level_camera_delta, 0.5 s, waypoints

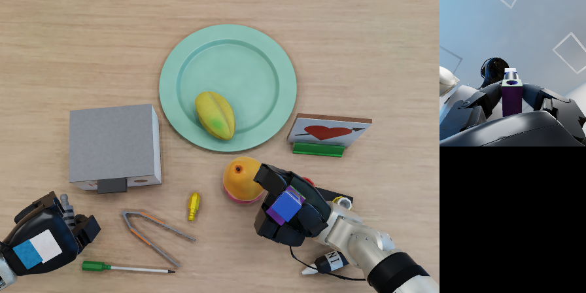R 72 512 76, -21 -96 -18, -72 3 70, 23, tips -7 65 133, -8 96 127, -46 39 61. L -254 681 69, -10 86 49, 98 1 19, 21, tips 2 71 124, 3 99 129, 44 45 57. Camera 728, -2 96 27, 100 2 0

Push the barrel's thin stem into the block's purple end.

R500500500500500500479t500500500i500501500 L612399476503546455481i500500500
